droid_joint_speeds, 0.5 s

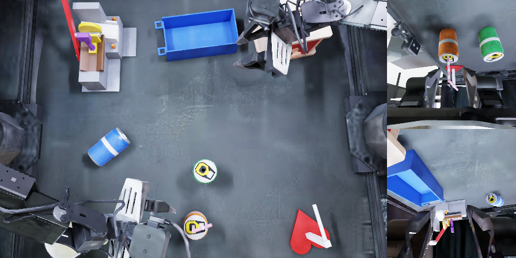R joints -37 -9 40 52 29 -64, 162 -100 145, 4 69 -73, -98 16 10, 46. L joints -30 -1 30 34 24 -44, -183 54 149, -11 -66 -74, 98 -21 4, 38. Camera -108 3 744, 18 0 -98, -2 -100 0

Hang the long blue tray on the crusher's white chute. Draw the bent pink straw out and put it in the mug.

[-0.22, 0.41, -0.38, 0.03, 0.21, -0.36, 0.41, -0.04, 0.02, -0.04, 0.12, 0.04, -0.28, 0.40]
